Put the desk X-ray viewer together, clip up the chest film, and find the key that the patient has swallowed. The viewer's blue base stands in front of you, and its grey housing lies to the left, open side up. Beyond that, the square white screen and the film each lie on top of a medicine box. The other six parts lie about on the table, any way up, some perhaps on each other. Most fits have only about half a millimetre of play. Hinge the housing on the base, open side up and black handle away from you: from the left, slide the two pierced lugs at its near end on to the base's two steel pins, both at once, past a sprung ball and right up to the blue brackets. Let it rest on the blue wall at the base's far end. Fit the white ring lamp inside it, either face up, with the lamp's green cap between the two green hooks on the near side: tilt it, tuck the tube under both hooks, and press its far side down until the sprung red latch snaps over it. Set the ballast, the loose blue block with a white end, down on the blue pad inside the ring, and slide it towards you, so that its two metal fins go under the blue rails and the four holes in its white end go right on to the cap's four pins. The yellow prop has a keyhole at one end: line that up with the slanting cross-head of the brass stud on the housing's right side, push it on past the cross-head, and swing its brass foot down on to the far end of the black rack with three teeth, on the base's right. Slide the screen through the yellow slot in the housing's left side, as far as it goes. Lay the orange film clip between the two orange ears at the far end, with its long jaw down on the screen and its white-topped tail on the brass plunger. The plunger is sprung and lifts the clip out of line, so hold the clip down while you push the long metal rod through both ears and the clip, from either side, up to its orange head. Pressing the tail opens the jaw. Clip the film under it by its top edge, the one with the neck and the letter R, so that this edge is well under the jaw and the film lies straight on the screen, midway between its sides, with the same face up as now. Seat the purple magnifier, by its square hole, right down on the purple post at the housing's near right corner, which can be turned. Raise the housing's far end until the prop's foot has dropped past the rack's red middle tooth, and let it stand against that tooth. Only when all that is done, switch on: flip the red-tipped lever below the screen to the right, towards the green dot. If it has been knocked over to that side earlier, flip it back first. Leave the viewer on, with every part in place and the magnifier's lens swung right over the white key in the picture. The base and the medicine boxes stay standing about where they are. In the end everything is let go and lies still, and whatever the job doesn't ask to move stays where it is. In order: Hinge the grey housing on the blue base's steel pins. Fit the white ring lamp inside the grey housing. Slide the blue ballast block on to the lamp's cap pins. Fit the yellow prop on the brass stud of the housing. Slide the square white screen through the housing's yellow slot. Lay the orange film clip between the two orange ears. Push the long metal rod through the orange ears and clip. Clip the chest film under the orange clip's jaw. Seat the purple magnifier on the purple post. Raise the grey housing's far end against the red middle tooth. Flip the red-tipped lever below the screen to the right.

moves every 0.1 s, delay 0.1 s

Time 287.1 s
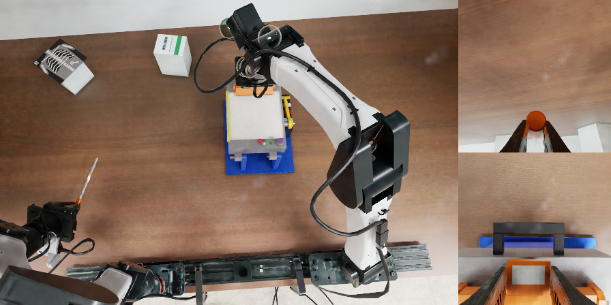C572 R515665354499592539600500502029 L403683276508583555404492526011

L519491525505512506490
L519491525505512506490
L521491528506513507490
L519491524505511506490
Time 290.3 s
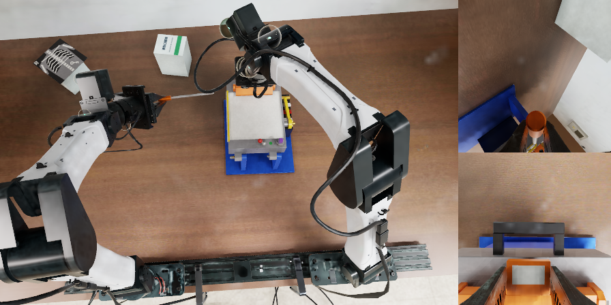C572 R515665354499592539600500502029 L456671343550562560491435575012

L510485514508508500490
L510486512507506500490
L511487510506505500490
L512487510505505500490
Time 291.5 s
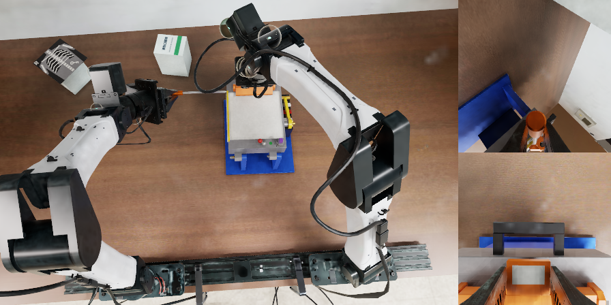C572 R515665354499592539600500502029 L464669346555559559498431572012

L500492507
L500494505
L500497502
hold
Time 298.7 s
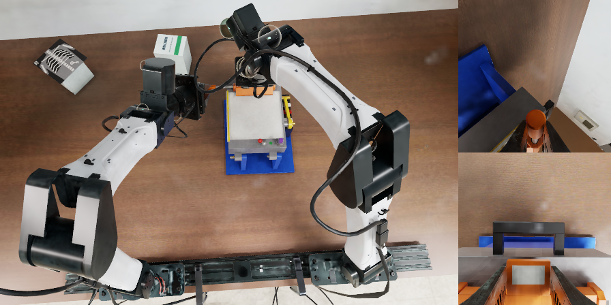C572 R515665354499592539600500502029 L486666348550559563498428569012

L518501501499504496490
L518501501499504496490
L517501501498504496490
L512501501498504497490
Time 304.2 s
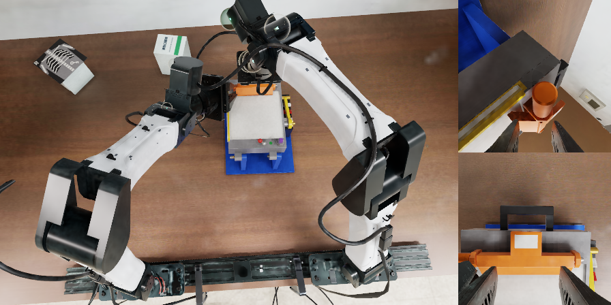C572 R516655350499592538600500502042 L502665346560556557498430571023

R498495499 L459487483502495505500
R498495499 L450485489507491507500
R498495499 L444489497509487510500
R498495500 L439502503510482513500
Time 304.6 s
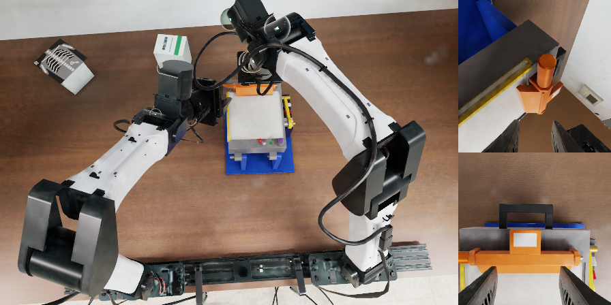C572 R516655349499593538600500502042 L498660341560555557498429571023

R498496500 L435509508512477515500
R499498500 L429514509513474517533
L423516507512471519533
L420514506512470519515
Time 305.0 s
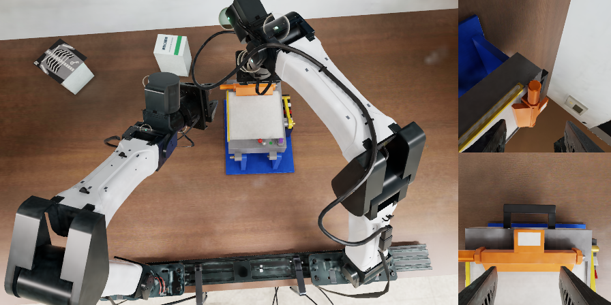C572 R515654349499592538600501502042 L488661341549551571493421561048

L418512506512469520500
L417512504511468519500
L417513502510468519500
L416514500509467519500
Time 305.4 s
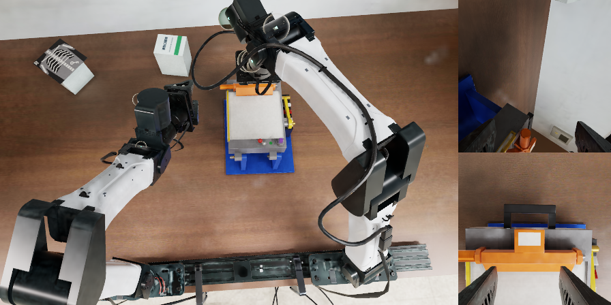C572 R515654349499592538600500502042 L474662344528543586489412547055

L416516498508466519500
L416522496505465518500
L430526492499472515500
L430525490499472515500
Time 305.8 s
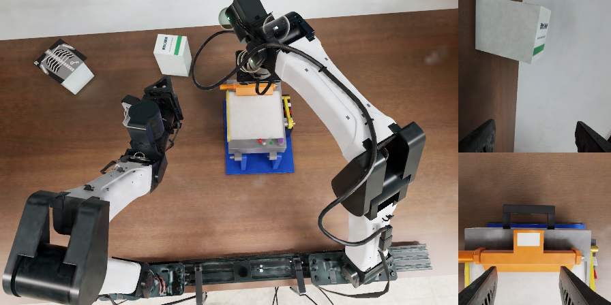C572 R515654349499592538600500502042 L460662347505531595488406531055

L427520491502470515500
L421523490502466515500
L432525486497472513500
L432523484497471512500
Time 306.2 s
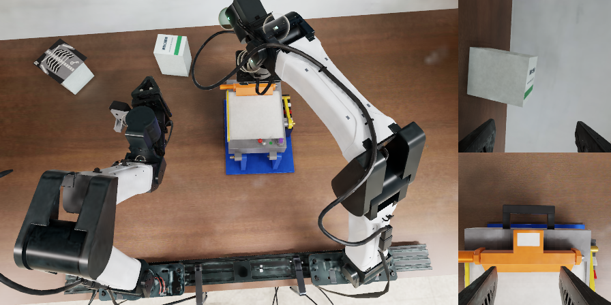C572 R515654349499592538600500502042 L448664349486522597489403520055

L428518485500469512500
L422521484500465512500
L419522483499463512500
L419516484500463511500
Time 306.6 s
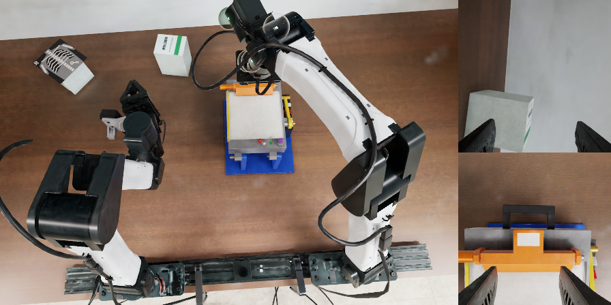C572 R515654349499592538600500502042 L436667349466515593491401512055

L419511486502462511500
L420509484502462510500
L423511482501462509500
L438510479498469507500
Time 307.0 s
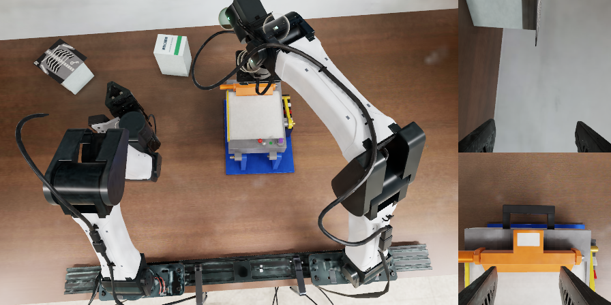C572 R515654349499592538600500502042 L422670350446505584494400502055

L442509480496473505500
L445507482496476504500
L445505485498477504500
L454507482496480504500
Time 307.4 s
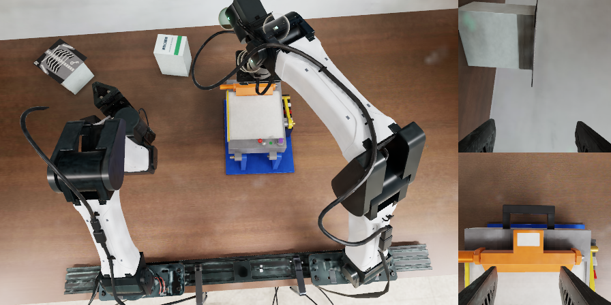C572 R515654349499592538600500502042 L410671351431500573496400496055

L460507483495483504500
L462506485495484503500
L461505486495485503500
L462506485494486503500
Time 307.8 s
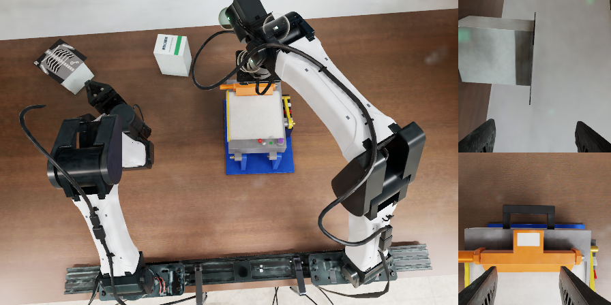C572 R515654349499592538600500502042 L405671353428498569498400494055

L464508485493486503500
L465509486493487502500
L466508486493488502500
L466507485494488502500
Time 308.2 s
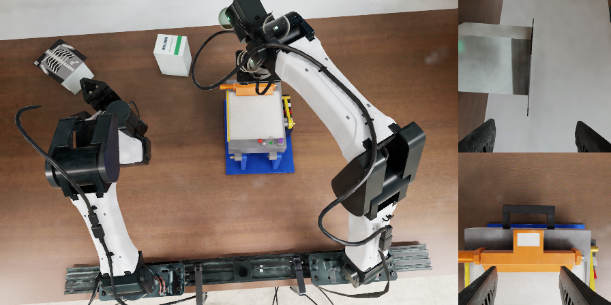C572 R515654349499592538600500502042 L402671354426498567498400495055

L469507484495488502500
L472508484494489502500
L474509483494489502500
L474508483494489502500
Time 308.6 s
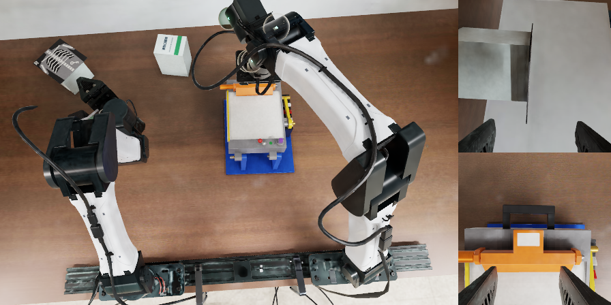C572 R515654349499592538600500502042 L400670354425498566498400494055

L474508483494489502500
L474508483494489502500
L478507485495491502500
L486505488496493502500
L494503493497496501500
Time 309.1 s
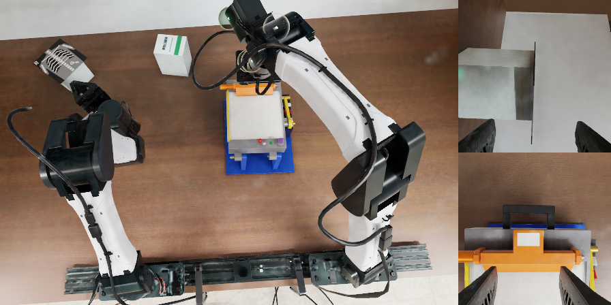C572 R515654349499592538600500502042 L395672352421499562500400498055

L498502495
L499501497
L500501498
L500501498
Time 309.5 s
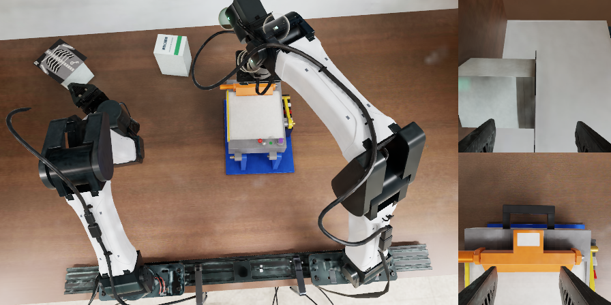C572 R515654349499592538600500502042 L394672351420499559501400499055

hold
hold
hold
hold
hold
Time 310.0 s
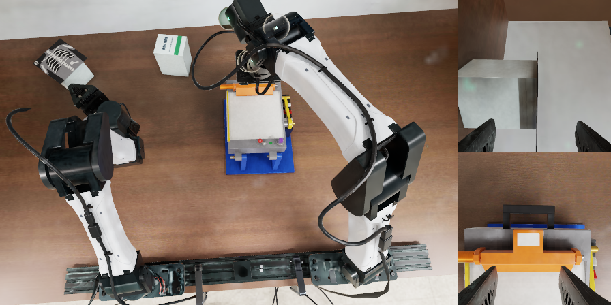C572 R515654349499592538600500502042 L394673350419500559500400500055

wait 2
L501498501
L501498501
L501498501
hold
L500498501
L491498507
L484497512
L484494514
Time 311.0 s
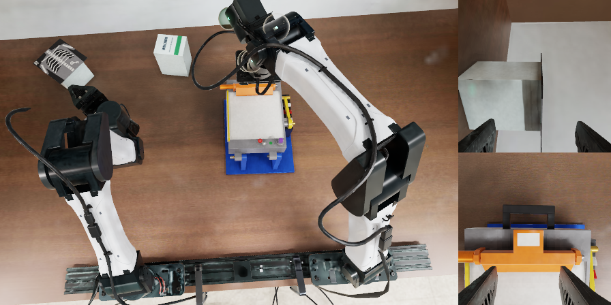C572 R515654349499592538600500502042 L393674350419501559500400502055

L486492517504501500500
L490496518503502500500
L489498517503502500500
L491501514503502500500
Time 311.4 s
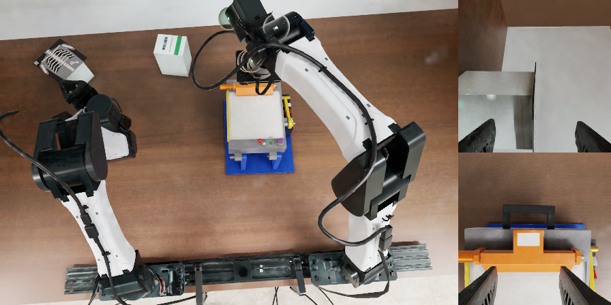C572 R515654349499592538600500502042 L388672352418501558500400501055

L493504513
L494504513
L494503513
L493502513
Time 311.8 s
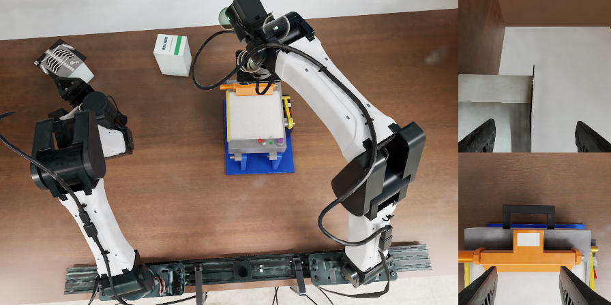C572 R515654349499592538600500502042 L384671355418500558500400500055

L493503513
L495503511
L497504509
L499504508
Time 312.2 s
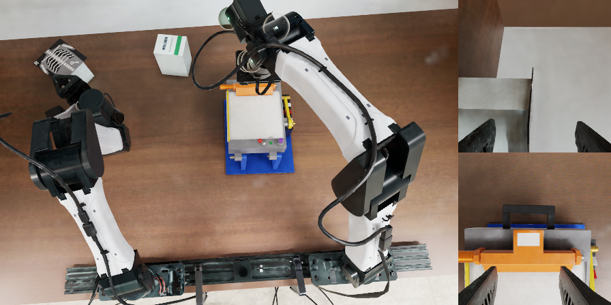C572 R515654349499592538600500502042 L383671356418500558500400500055

L500504508
L499503508
L499503508
L500503505
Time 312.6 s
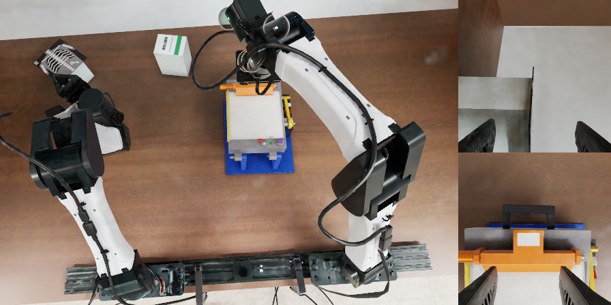C572 R515654349499592538600500502042 L382671357419499558500400499055

L500502503
hold
hold
hold
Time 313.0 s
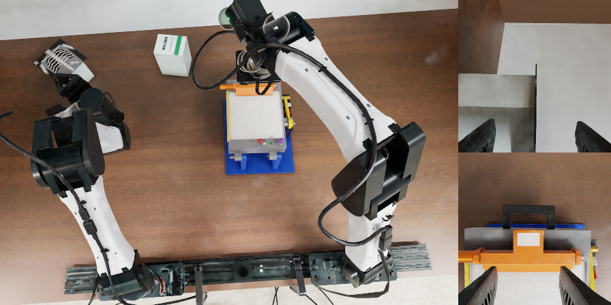C572 R515654349499592538600500502042 L382672358419499559500400499055

hold
hold
L500500500499500500460
L500500500500500500460
L500499500500500500466
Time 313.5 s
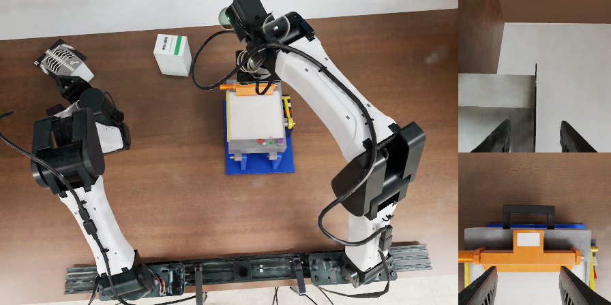C572 R515654349499592538600500502042 L382672358419499559500400499025

L500499500500500500483
hold
hold
hold
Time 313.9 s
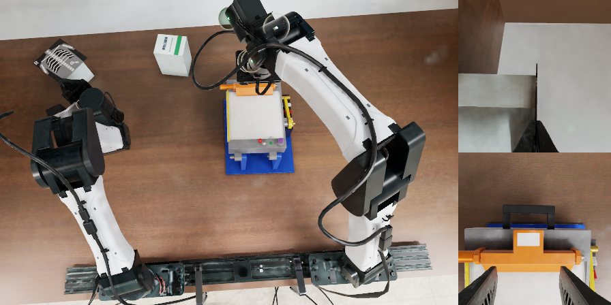C572 R515654349499592538600500502042 L382672358419500559500400499001

hold
R500500502500495498460 L506485498501501500499
R499501504500490496460 L511471496501502499499
R499501505499488495483 L514464495501503499499
R499504506498484494500 L525460489502505499499
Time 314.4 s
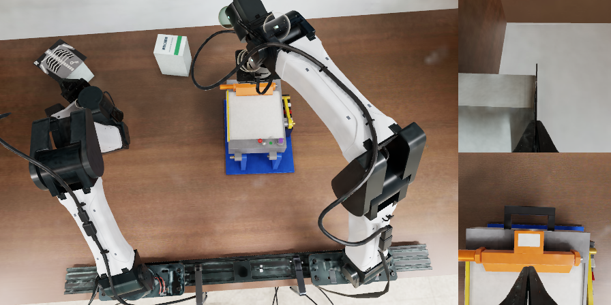C572 R515652349499592539600499506000 L383671358419502559499400501001

R499509508497482492500 L534463486503507499499
R499513506497485493500 L534474488502507499499
R499513506497485493500 L538479489501509499499
R500511506497485494500 L541482486499509498499
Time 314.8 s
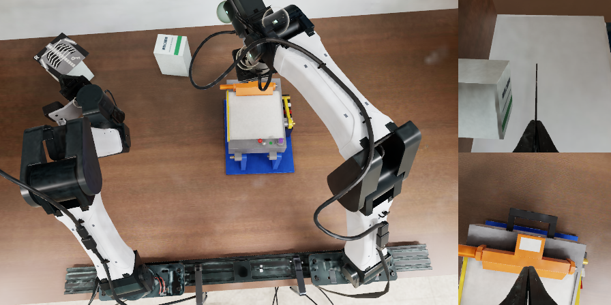C572 R514651351499592539598493519000 L389662355422502562498400500001

R499510507497484494500 L544481484500510498499
R499511506496484494500 L546476484502510498499
R500513507496485494500 L546478483501510498499
R500513507497486494500 L547481481500510498499
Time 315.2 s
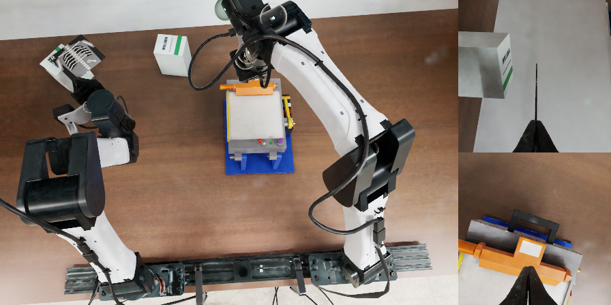C572 R513651352499592538593487534000 L402659350429505570496400504001

R502513506497489496500 L535484485501508498499
R503514505497491497500 L534485484502507498499
R503516505497492497500 L537487482501508498499
R502518505497493497500 L545487479500509498499
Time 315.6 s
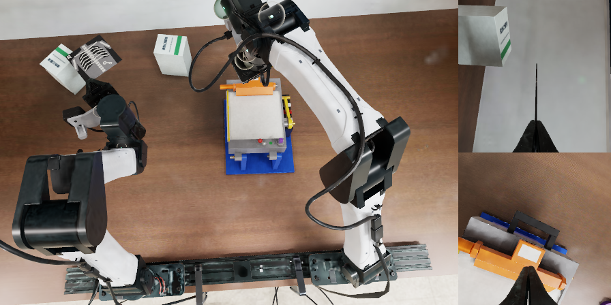C572 R513652353499593538589484543000 L413655347436508576494400505001

R501518505496494498500 L533486483501507498499
R502523504496496498500 L532487482501506498499
R502525504496498499500 L534491480500506499499
R503526503497499499500 L542491477500508499499
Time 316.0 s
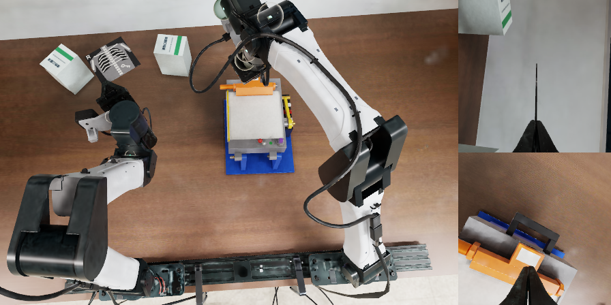C572 R512653354498592538586482548000 L425652344444510582493400507001

R505526499495499499500 L530491480500505499499
R506522498495499499500 L528492479500504499499
R505515499496499500500 L530493477500504499499
R505513500497499500500 L538495474500506499499
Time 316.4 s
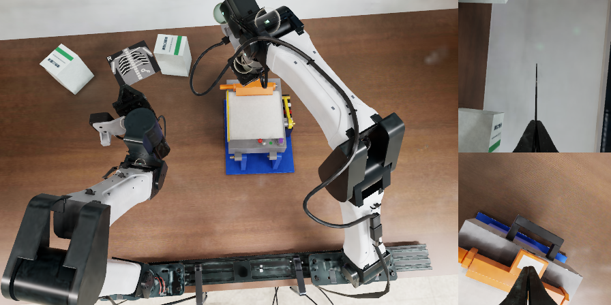C572 R512657354499593537586482548000 L437650340452512587493401509001

R504512500497499500500 L526495479500503499499
R505512499497499500500 L525497479500503499499
R504509499 L528498477500503499500
R502506499 L536498474500505499499
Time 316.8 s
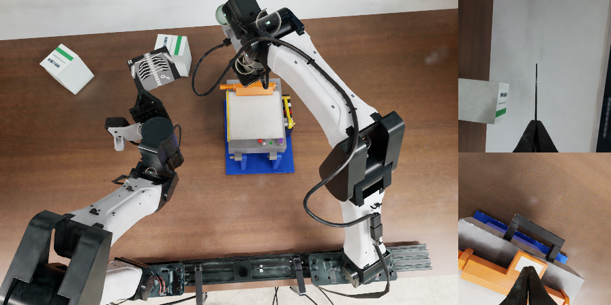C572 R513659354499593536586482549000 L449649336460513591493401511001

L524497478
L522499478500502499500
L525501477499503499500
L533502474499506499500
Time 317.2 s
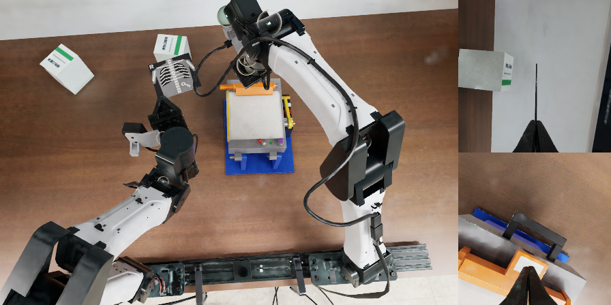C572 R513660354498594535585483549000 L459649332466514593494401513001

L522500479500503499500
L521501479500502500500
L525503478500503500500
L533503475500505500500
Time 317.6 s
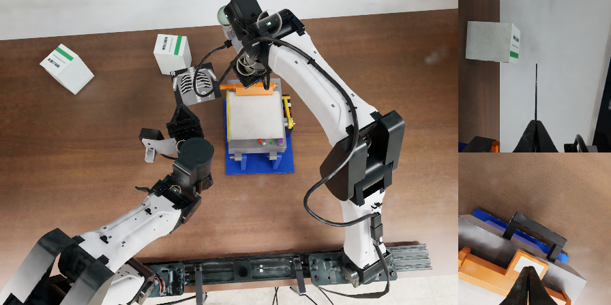C572 R513660354498594535585483549000 L472650327476516596495401516001

L521502480
L521504481500502500500
L524505481500503500500
L533507479499505501500
